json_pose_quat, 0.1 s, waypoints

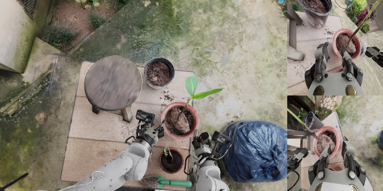R 380 -233 138, 83 11 -55, -19 -86 -47, 36. L 409 -54 144, 76 -36 -54, -18 -91 36, 36. Camera 293 39 1117, 22 -1 -98, 13 -99 4
{"right": {"position": [0.380, -0.233, 0.138], "rotation": [0.167, -0.856, 0.200, -0.445], "gripper": 0.036}, "left": {"position": [0.409, -0.054, 0.144], "rotation": [0.206, 0.877, -0.003, 0.434], "gripper": 0.036}}

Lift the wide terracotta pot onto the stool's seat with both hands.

{"right": {"rotation": [0.167, -0.857, 0.199, -0.445], "gripper": 0.035}, "left": {"position": [0.413, -0.059, 0.140], "rotation": [0.223, 0.881, 0.033, 0.416]}}
